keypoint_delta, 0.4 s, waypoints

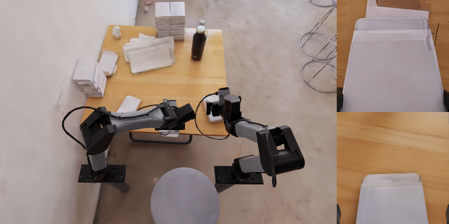R 230 874 521, -16 54 82, 98 0 19, 98. L -6 864 400, -2 91 42, 100 1 2, 86. Camera 956, -1 88 47, 100 1 0

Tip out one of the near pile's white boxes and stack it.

R500500500500500500500500500 L505480554503517429513523428
